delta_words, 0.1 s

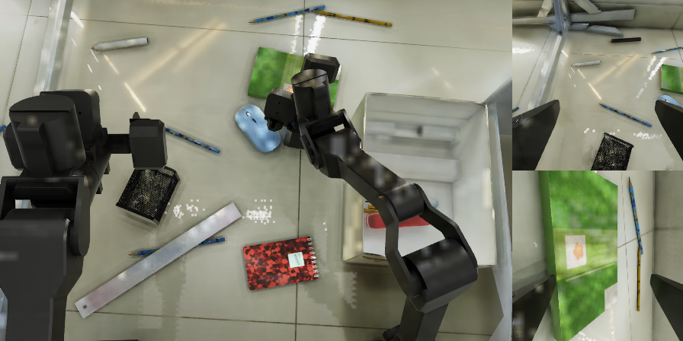R 136 826 404, -1 63 78, 16 -77 62, 86. L -183 592 236, -2 65 76, 100 1 2, 86. Camera 883, 4 96 27, 100 -5 0

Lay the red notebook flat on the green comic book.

R up 3 near 6 tipnear 1 ccw 1 L right 0 tipaway 0 open 1
